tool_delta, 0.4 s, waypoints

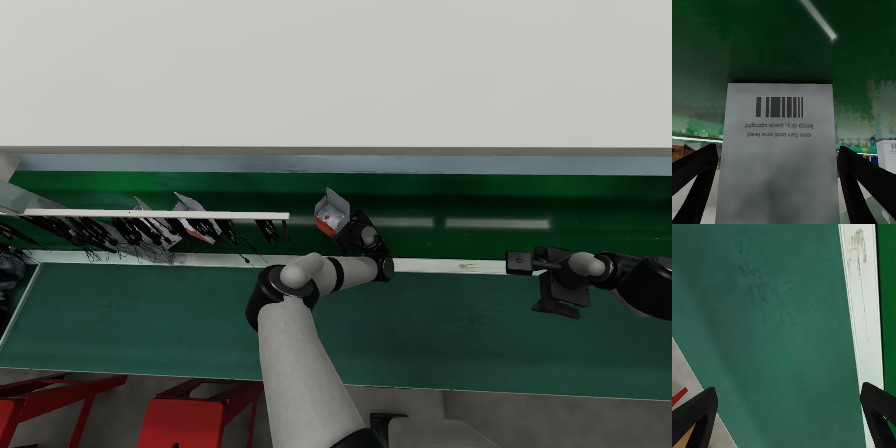R 408 599 108, -3 100 -8, 27 8 96, 89. L -16 749 321, -56 67 48, -65 -1 -76, 77. Camera 794, -4 91 41, 100 4 0

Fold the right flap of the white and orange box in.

R500500500500500500500 L500500500500500500489
